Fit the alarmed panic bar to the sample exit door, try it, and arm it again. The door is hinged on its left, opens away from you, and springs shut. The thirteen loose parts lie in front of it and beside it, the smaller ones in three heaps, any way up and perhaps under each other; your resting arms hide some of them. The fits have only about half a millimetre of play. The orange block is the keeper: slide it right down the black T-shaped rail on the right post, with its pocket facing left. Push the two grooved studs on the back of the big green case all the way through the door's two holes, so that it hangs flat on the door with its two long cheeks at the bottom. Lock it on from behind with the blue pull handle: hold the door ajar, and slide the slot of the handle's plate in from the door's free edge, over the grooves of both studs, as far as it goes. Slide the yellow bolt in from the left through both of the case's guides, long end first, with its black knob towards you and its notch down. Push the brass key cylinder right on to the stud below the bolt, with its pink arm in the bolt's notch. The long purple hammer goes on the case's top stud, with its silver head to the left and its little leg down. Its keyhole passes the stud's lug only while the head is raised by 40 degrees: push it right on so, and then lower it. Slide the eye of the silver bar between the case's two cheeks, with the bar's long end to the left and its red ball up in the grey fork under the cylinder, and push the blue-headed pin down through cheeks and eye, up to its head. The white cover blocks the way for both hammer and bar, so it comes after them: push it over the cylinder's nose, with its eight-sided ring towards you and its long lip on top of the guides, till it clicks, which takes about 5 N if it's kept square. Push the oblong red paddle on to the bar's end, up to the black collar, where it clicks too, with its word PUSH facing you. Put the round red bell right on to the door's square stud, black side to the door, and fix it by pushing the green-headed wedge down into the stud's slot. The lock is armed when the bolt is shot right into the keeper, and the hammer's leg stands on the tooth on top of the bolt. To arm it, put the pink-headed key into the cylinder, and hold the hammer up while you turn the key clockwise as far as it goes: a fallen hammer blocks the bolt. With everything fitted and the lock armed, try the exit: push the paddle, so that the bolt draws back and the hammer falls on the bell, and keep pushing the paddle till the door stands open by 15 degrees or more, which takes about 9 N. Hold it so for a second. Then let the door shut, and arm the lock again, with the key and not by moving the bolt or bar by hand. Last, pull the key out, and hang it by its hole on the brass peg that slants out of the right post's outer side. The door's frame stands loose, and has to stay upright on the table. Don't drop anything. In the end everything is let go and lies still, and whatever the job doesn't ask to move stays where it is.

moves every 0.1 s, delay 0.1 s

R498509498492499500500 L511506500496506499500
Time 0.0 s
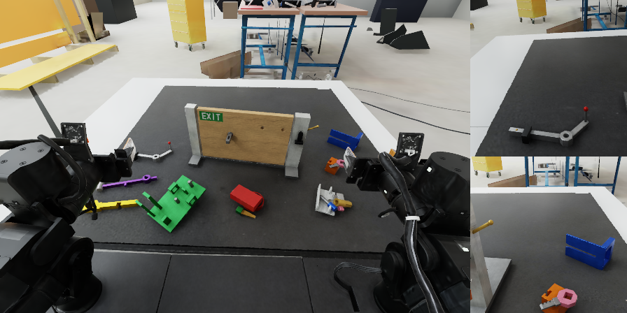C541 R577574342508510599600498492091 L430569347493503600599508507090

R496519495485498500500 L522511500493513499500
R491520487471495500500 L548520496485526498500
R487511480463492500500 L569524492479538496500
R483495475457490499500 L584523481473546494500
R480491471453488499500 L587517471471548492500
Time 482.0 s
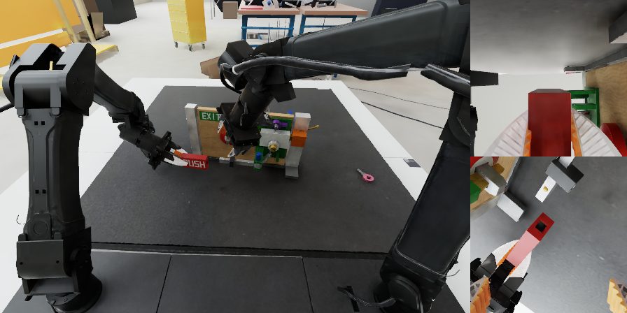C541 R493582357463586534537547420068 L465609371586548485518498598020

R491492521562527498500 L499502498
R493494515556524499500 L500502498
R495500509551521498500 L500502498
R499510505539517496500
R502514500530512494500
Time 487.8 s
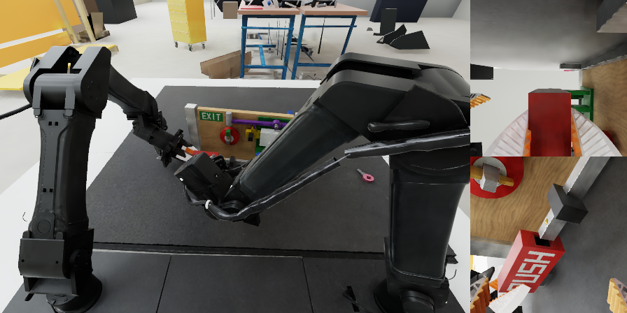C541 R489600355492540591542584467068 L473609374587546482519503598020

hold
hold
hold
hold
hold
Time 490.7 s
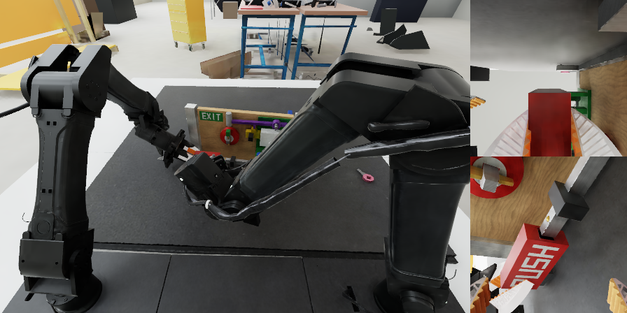C541 R489600355492540591542584467068 L475609374587547483517503598020

L510498496
L510498496
L510498496
L510498496
L510498496
L510498495
L510498495
L509498495
L509498495
L509498495
L509498495
L507498494
L506498494498503499490
L503499495498503499490
L501499495498503499490
L499499496497503500490
L497500497497502500490
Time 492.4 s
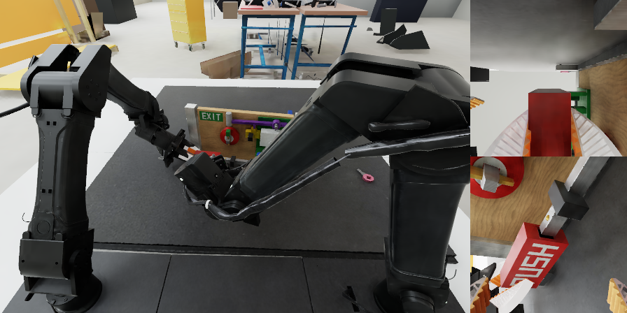C541 R489600355492540591542584467068 L475609374587547483518502598020

L495501498497502500490
L492502500497502500490
L490502500497501500490
L488504500497500499490
L487507500496499499490
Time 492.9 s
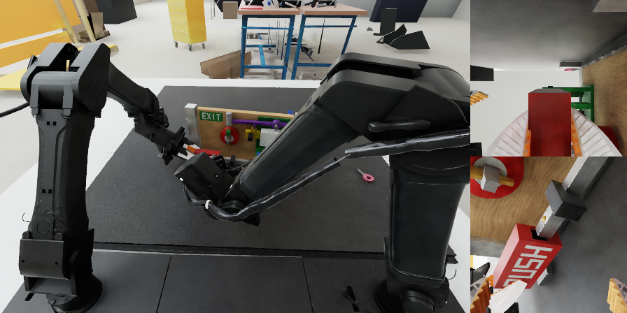C541 R489600355492540591542584467068 L474607374586547482520501598020

L486507502496499500490
L487507502496498500490
L489508502496498500490
L489509502496498500490
L489509502496498500490
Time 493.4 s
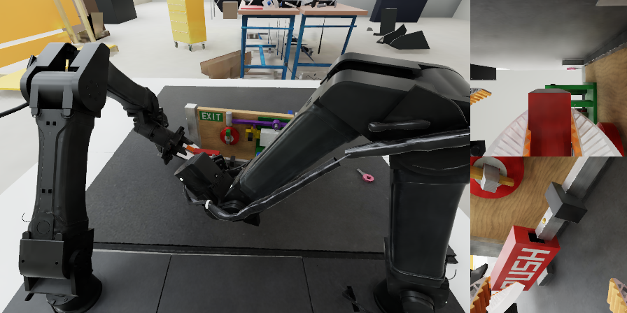C541 R489600355492540591542584467068 L474606374586547481521500598020

L489509502496498500490
L490509502496498500490
L492507502
L496504501
hold
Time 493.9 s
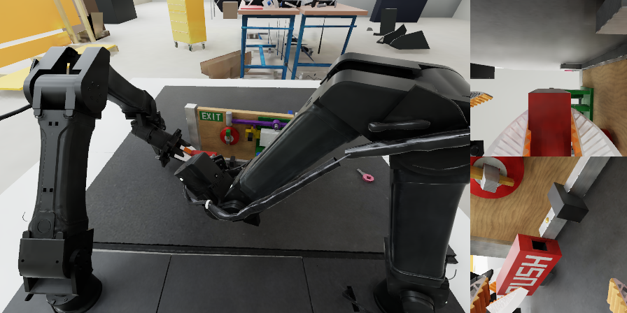C541 R489600355492540591542584467068 L472609374587546481519504598020

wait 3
L501501500501501500490
L502501501
L503501501502500500490
L504501500
L505501500
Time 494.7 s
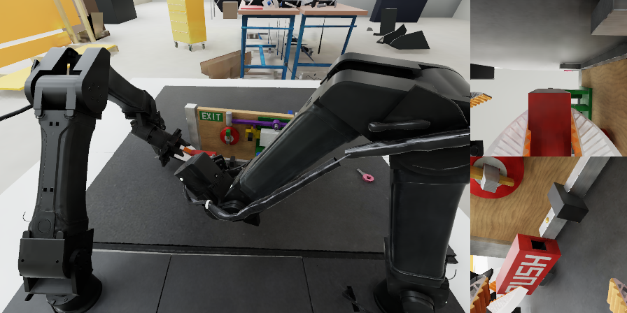C541 R489600355492540591542584467068 L472609374587546481520503598020

L505501499502499501490
L506500499
L507500498
L507497498
L506496499
L505495499503500500490
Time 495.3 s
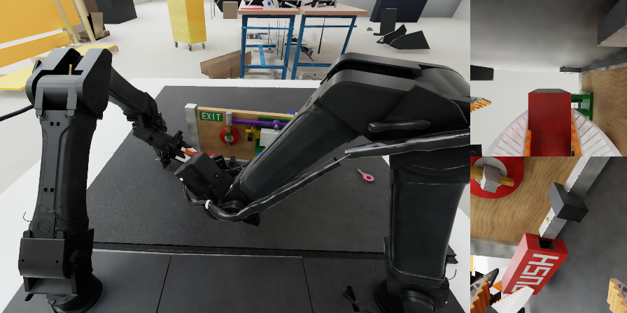C541 R489600355492540591542584467068 L472610374587546481519505598020

L504493501504500500490
L504493501504500500490
L504493501504500500490
L504493501504500500490
L503492501503500500490
L502492501503500500490
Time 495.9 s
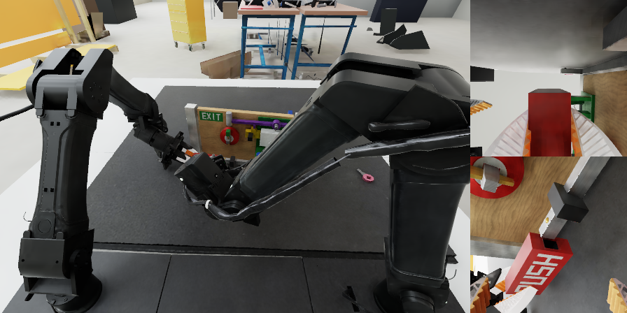C541 R489600355492540591542584467068 L473610373586547481519504598020

L501494502
L500498501
hold
hold
hold
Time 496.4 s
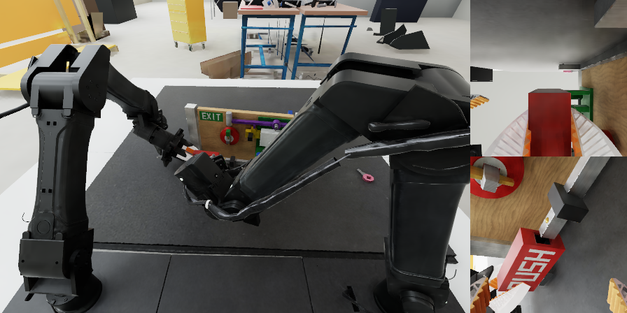C541 R489600355492540591542584467068 L474608374586547482519502598020

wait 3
L501501500
L502501500
L503501501
L504501501
L504501501
L505501501
L506500500
L508500499
